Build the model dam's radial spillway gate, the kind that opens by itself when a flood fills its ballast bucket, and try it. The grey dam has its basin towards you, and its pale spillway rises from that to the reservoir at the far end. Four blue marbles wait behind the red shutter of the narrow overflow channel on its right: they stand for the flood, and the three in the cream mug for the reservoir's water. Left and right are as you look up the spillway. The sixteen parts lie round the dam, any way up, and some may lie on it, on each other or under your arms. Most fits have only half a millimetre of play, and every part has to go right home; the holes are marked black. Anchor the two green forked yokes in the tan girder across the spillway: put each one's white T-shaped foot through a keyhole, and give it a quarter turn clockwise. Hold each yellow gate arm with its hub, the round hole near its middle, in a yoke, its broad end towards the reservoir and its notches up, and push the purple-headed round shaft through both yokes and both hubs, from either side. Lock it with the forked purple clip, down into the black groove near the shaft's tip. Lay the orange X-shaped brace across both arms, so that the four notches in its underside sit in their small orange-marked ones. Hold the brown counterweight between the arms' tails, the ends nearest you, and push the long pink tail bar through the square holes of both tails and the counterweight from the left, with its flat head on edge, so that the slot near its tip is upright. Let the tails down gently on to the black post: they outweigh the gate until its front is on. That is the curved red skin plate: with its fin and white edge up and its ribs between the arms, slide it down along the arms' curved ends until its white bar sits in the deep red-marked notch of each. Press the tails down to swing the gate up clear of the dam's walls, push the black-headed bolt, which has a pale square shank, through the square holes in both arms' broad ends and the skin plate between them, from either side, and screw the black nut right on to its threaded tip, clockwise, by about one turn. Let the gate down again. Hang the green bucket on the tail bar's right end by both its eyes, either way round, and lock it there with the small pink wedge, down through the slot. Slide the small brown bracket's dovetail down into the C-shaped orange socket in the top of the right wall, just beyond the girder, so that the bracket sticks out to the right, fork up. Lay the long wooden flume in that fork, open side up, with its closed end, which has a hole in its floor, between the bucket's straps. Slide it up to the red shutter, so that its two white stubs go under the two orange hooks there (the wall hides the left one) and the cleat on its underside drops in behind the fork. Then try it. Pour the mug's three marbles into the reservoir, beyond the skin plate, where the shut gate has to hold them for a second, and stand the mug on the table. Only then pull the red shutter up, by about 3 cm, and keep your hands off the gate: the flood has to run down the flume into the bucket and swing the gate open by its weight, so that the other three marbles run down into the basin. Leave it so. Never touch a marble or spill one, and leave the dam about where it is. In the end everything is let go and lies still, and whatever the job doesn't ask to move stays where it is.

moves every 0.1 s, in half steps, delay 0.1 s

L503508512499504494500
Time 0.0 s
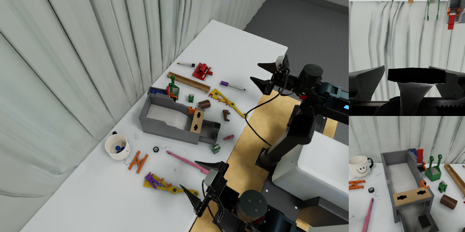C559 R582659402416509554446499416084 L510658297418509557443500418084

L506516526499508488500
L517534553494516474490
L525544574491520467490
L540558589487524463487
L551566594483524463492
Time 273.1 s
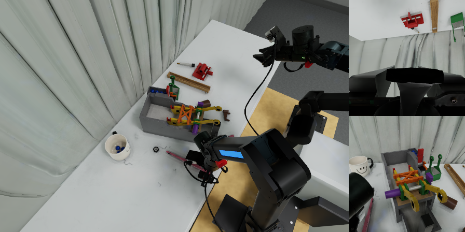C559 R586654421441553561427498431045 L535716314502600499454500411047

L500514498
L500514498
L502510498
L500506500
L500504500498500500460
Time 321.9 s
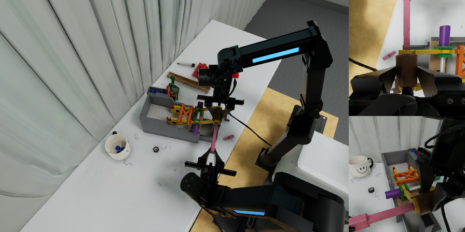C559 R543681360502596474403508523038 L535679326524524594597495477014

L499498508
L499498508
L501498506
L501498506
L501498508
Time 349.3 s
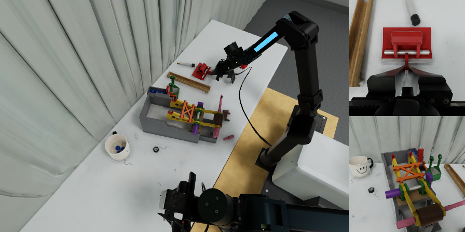C559 R550715451444578528546501589006 L490651274416551517481502402042

R475416492520480498496 L501502492
R460406484532468495496 L501502490
R447394473547452490496 L501502490
R441384465557444487496 L501502492
R440386457565442486496 L501502492
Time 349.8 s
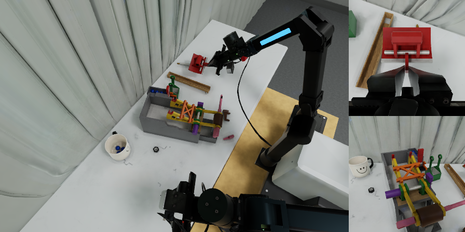C559 R542695448440573532525479595006 L490651274416551517481502402042

R443394453567442488496 L501502490
R445416451567444488496 L501502490
R445430453569446488496 L501502492
R445442451573448489496 L501502492
R445446447576450491496 L501502490
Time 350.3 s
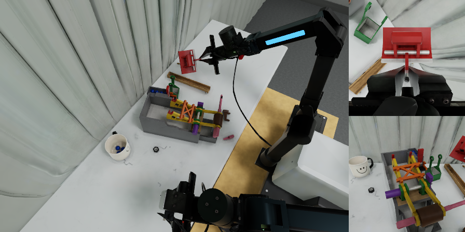C559 R528675436430562535480435574006 L490651274416551517481502402042

R449448444576454493496 L501502490
R451442442578454493496 L501502492
R454438440580458495496 L501502492
R456436436580460497496 L501502490
R460434431582462499496 L501502490
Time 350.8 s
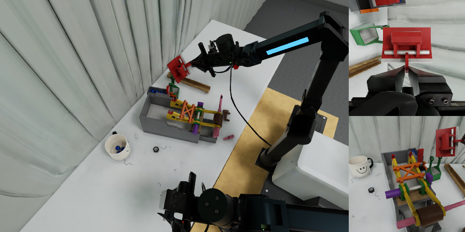C559 R517667422420548536457413522006 L490651274416551517481502402042

R463432429584464500496 L501502492
R471428424584468500496 L501502492
R475426422585470502496 L501502490
R481428419587474504496 L501502490
R485434419587476506496 L501502492
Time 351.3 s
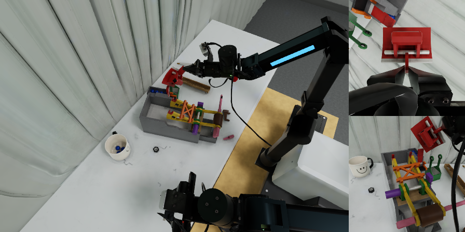C559 R508654400409527532459424449006 L490651274416551517481502402042

R488458417587480508496 L501502492
R490478415587484510496 L501502490
R500508414583488510496 L501502490
R510526417581492511496 L501502492
R516526436567496512496 L501502490
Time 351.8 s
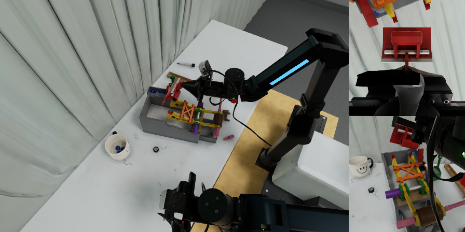C559 R506654378403506525474472407006 L490651274416551517481502402042

R518518454551498513496 L501502490
R510502481529502513496 L501502492
R505496493515502511496 L501502492
R502490502507502507496 L501502490
R502488502505502506496 L501502490
